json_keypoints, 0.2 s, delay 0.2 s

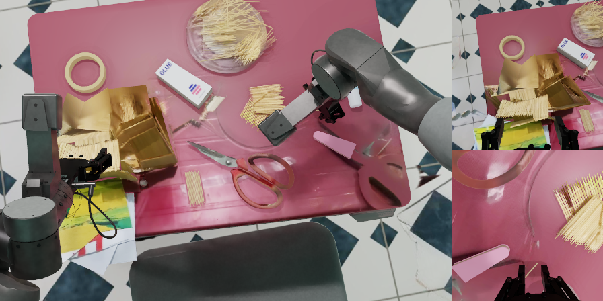R 410 -201 13, 0 0 -100, 90 44 0, 22. L 356 221 195, 53 -12 -84, -17 -99 3, 70. Camera 143 22 1164, 18 -3 -98, -17 -99 0
{"right": {"points": [410.1, -200.9, 132.9, 391.1, -210.3, 12.9, 429.0, -191.7, 12.9]}, "left": {"points": [292.5, 235.6, 296.3, 348.4, 177.0, 196.9, 363.5, 265.8, 193.8]}}

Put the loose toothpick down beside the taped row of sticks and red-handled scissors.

{"right": {"points": [408.6, -202.8, 126.6, 393.0, -210.1, 6.4, 425.6, -194.2, 6.7]}}
